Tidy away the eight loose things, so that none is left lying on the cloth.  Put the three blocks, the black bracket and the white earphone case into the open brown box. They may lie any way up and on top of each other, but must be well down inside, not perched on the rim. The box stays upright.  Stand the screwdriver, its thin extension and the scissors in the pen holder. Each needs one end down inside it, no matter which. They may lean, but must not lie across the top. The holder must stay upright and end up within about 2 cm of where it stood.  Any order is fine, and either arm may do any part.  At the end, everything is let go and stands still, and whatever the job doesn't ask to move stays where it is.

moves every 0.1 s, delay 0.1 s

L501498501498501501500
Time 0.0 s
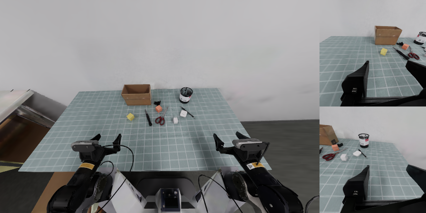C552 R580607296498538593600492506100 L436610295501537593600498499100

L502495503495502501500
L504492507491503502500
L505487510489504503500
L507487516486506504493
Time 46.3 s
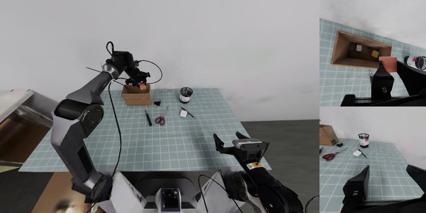C552 R580607296498538593600492506100 L471595372514591539595477519036

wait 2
L493503503500503501490
L486507505500506502490
L481519509498508503490
L480529512497508504490
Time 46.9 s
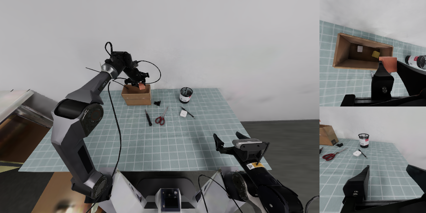C552 R580607296498538593600492506100 L468596373515592538596478516036

L485537513495507504490
L489538513495506504490
L492534512496505503490
L493532510497505503490
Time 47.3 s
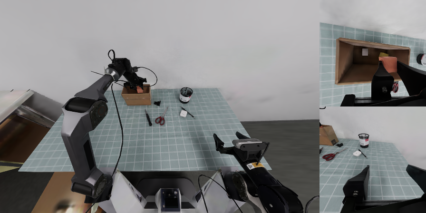C552 R580607296498538593600492506100 L463608376513594530598483509036

L494528508498504502490
L495526507498504502490
L497523507500503501490
L498521507501502501490
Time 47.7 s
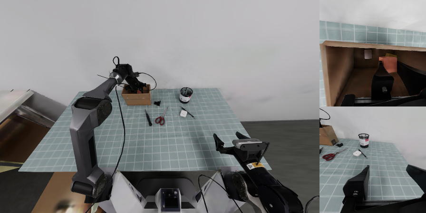C552 R580607296498538593600492506100 L461618377512596525599486505036

L499519506502502501490
L500520503501502502490
L500519502
L500517501
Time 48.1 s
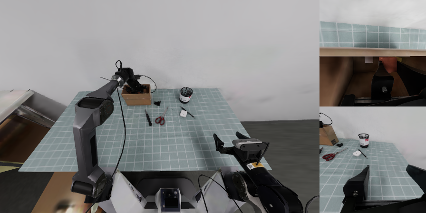C552 R580607296498538593600492506100 L461624379512596525599487503036

L499512501
L499507501
L499504501501501501514
L499503501501501501512
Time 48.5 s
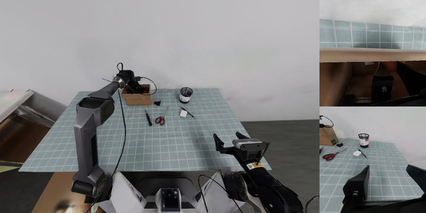C552 R580607296498538593600492506100 L461627379512596525599487502036

L499503501500501501509
L499503501
L499503501
hold
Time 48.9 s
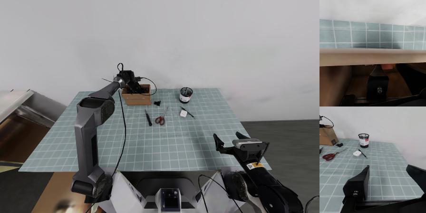C552 R580607296498538593600492506100 L461628379512596524599488502046

L499493501
L498486502502500501500
L500475502
L502465501503500500500
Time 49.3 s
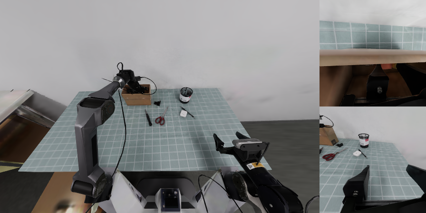C552 R580607296498538593600492506100 L461625380512596525599488501046

L507452497506500501500
L513445492509499501500
L522441487511499502500
L528441482511498502500
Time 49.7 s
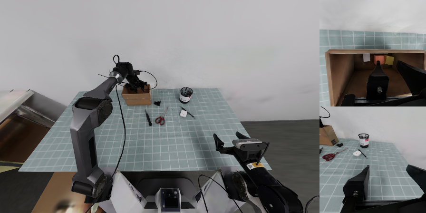C552 R580607296498538593600492506100 L464612379512594531599488500046

L531458477511497503500
L532472474511496504500
L531482476511496504500
L531491477513497504500
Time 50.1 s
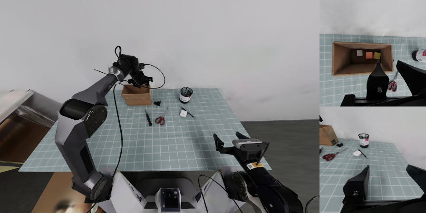C552 R580607296498538593600492506100 L474598372508591542600491501046

L531498477514497503500
L532502477515498503500
L531509479514499503500
L530514480514500503500
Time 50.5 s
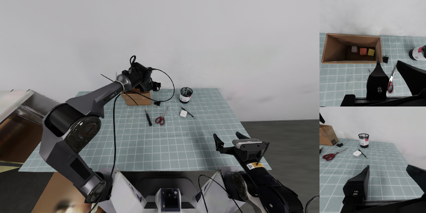C552 R580607296498538593600492506100 L486599362501584554600497503046

L529517482514500502500
L524524487513501501500
L520529492511502501500
L516530496509503501500
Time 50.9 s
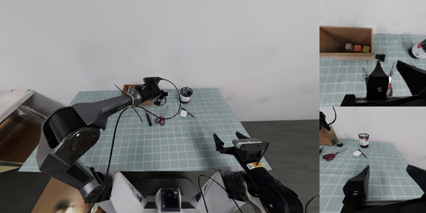C552 R580607296498538593600492506100 L492606358498578563600500503046

L512530499507504501500
L508528499505504500500
L506524500504504500500
L506520499503504500500
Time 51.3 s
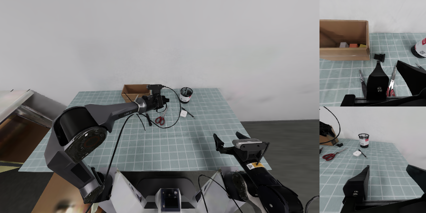C552 R580607296498538593600492506100 L494616358498572569600501501046

L505514499502503500500
L505513498501503500500
L504512497501503500500
L503513497501503500500
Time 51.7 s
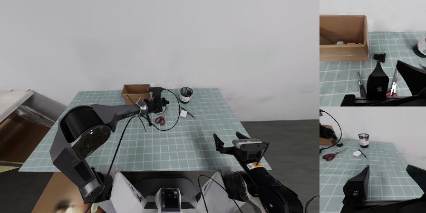C552 R580607296498538593600492506100 L495619359499571571600501500046

L503513497501503500500
L503513498501503500500
L502512498500503500500
L502510498
